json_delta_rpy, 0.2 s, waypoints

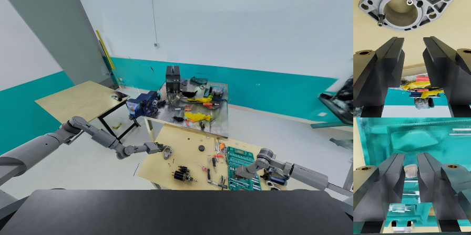R 335 -481 36, 5 -2 -100, -32 -95 0, 12. L 563 136 123, 48 -48 -74, 71 70 0, 20. Base. Camera 105 1 959, 71 1 -71, 0 -100 -1

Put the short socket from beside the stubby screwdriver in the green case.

{"right": {"position": {"x": -0.1, "y": -0.1, "z": -1.4}, "rotation": {"roll": -0.1, "pitch": -0.1, "yaw": 0.1}, "grip": 0.00}, "left": {"position": {"x": 0.0, "y": 0.2, "z": 0.0}, "rotation": {"roll": 0.0, "pitch": 0.1, "yaw": 0.0}, "grip": 0.30}}
